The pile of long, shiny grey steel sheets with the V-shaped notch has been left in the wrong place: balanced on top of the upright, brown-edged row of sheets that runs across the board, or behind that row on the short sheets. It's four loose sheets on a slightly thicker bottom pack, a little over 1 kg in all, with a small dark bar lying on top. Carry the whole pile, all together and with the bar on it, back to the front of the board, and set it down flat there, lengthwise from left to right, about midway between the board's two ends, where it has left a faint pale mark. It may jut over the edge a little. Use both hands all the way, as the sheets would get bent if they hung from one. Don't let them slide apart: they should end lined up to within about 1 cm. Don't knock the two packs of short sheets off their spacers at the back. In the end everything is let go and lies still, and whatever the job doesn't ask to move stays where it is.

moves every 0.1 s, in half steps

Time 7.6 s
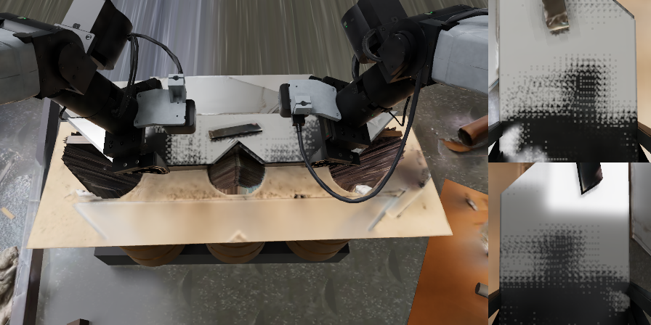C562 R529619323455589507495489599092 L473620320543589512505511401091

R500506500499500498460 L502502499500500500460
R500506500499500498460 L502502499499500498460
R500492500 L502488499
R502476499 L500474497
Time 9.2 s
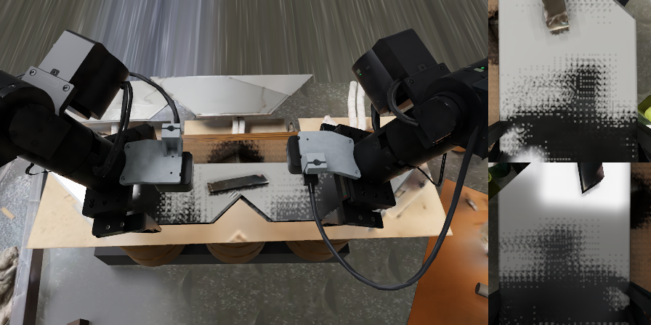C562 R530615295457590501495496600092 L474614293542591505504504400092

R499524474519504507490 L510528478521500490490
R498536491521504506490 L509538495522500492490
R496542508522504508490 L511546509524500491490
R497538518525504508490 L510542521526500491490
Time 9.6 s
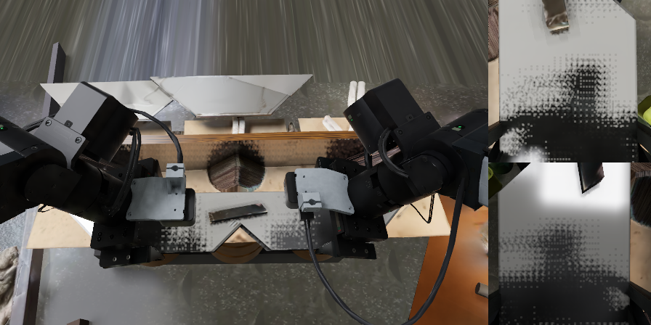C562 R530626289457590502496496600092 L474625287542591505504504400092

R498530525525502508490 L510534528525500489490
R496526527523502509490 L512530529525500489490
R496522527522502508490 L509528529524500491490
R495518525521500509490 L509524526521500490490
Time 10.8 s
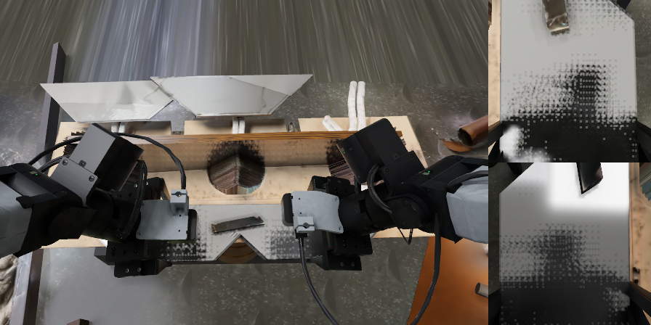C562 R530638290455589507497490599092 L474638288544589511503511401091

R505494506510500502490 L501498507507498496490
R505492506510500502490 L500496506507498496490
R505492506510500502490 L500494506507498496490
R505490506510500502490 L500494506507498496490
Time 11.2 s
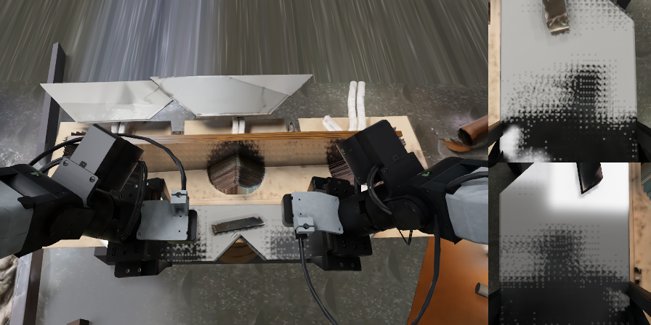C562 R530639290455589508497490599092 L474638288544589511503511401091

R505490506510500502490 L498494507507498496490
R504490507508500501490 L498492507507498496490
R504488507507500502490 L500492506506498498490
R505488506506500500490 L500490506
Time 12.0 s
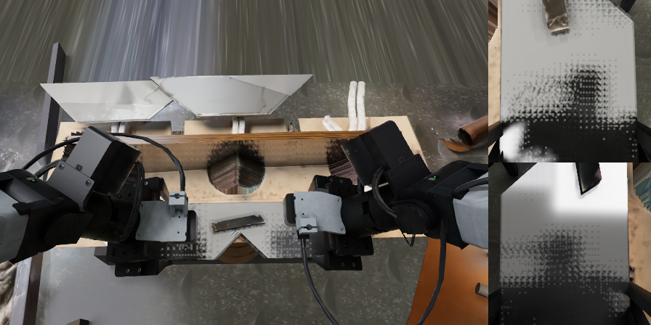C562 R530638290453588510497487599092 L475638289546588514503514401091

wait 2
R501506502 L498504501497498500490
R501512502496500495490 L498510501496498501490
R501518502493500495490 L498514501494498502490
R503522503492500494490 L498520501493498504490
R503524503492500494490 L497522503491498505490
R503526503492500494490 L498522504491498505490
R501522502492500494490 L498518504493498504490
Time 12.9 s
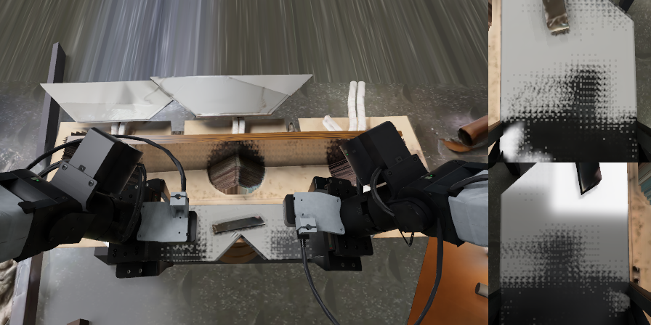C562 R531639290454588509497489599092 L475639289546588512503512401091

R501518504495500494490 L497516505494498505490
R501516504495500494514 L498514507494500505514
R501516504495500494507 L498512507495500504508
R501516504495500494507 L498512507495500504507
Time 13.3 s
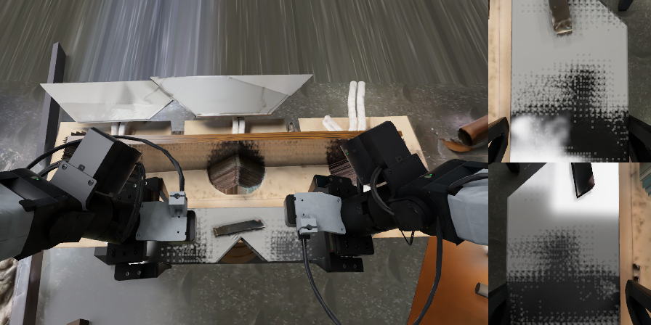C562 R531639291455589509496488599097 L474640289545589512505511401098

R496514501493500495500 L502510506
R496514501495502497500 L507508502
R496510501 L507506502
R493496498501502502500 L506494500504504499500
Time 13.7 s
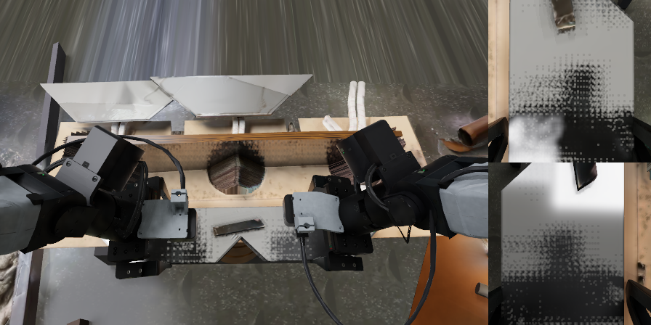C562 R532641291457590507496490599098 L474641289544589510505509401098

R493482498505500506500 L504482499507502496500
R495464494512500511500 L505464493515504493500
R495448488520500515500 L504446489522504489500
R494430484527498519500 L504430486530506483500
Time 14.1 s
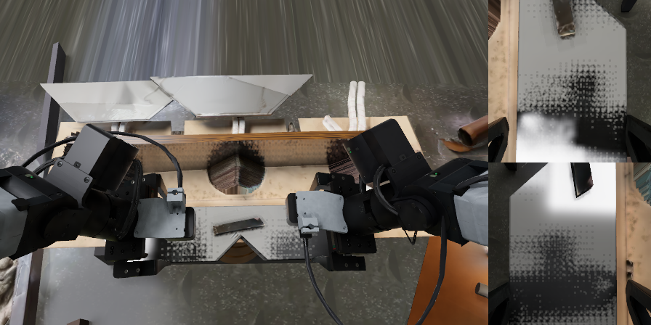C562 R532636291454588513496484599098 L474636290546587516505515401098

R496428480528498521500 L503426482531506481500
R495442478523498518500 L501446476524506485500
R496458477517498514500 L500464472518506487500
R495480478508498509500 L500490472509506495500
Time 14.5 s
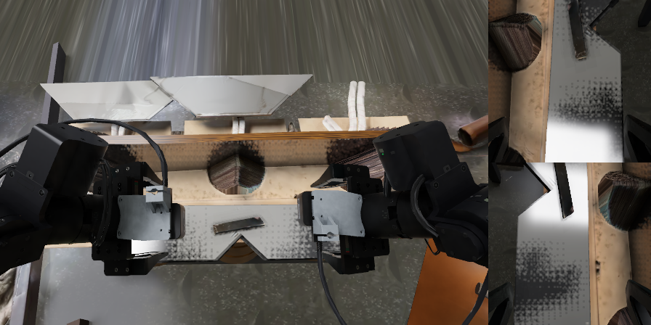C562 R531626291447581525498469595098 L474625290553579529507530405098

R497496481502498506500 L501504473503506497500
R497506481 L502510477500506500500
R497506481 L499512477
R497506481 L499512477
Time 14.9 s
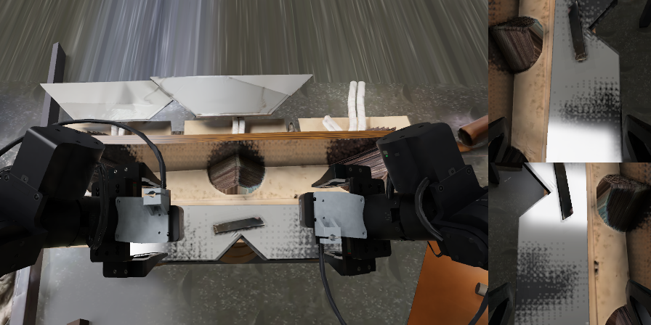C562 R532625291447581526498468595098 L474624290554579530507531405098

R497504484 L499512477
R497502487 L501506483
R495496494 L504500492
R495496497 L503498497
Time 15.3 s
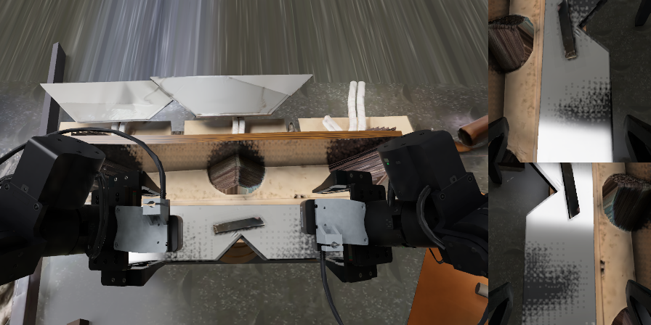C562 R532626289447581525497468595098 L474626287554579528506530405098

R494498500
R496498498
hold
hold
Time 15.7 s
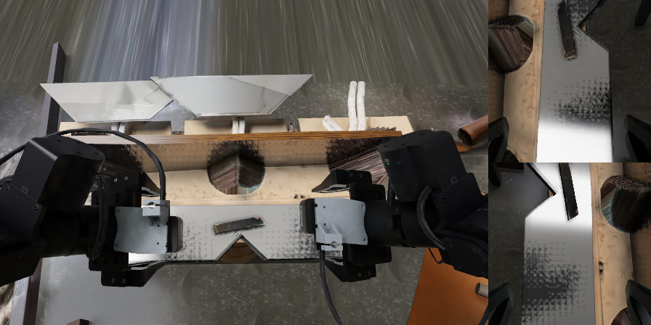C562 R531626289446580526498468595098 L474626287554579528505530405098

hold
hold
hold
hold
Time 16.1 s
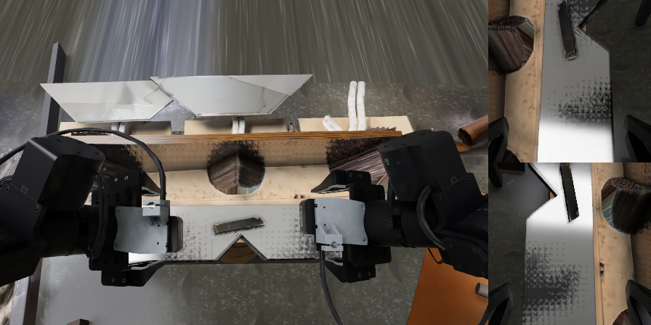C562 R531626289445580525498468595098 L474626287554579529505531405098

hold
hold
hold
hold
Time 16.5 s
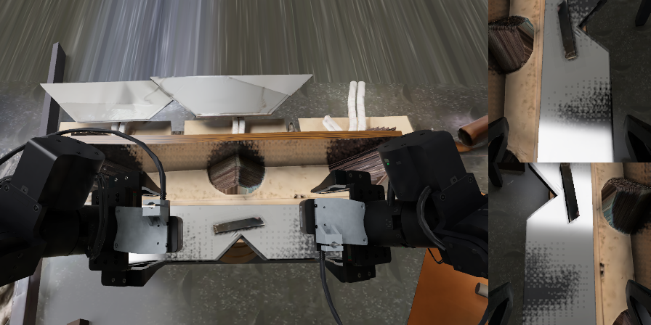C562 R531626289445580525498469595098 L474626287554579528505531405098

hold
hold
hold
hold
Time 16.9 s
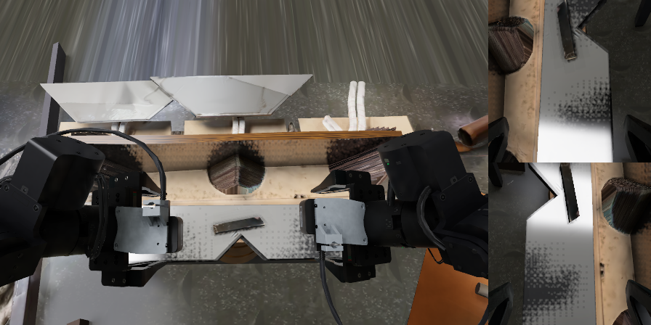C562 R531626289445580525498469595098 L474626287554579528505530405098

hold
hold
hold
hold
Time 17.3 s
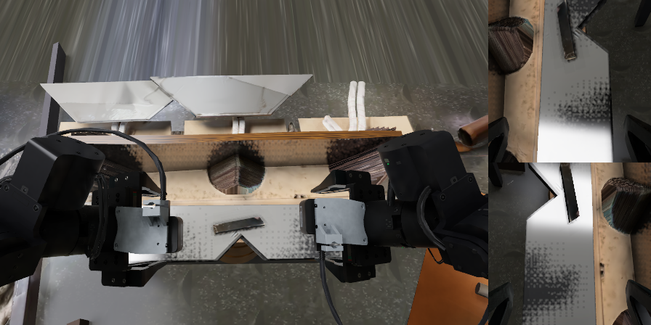C562 R531626289445580525498468595098 L474626287554579528505530405098

done
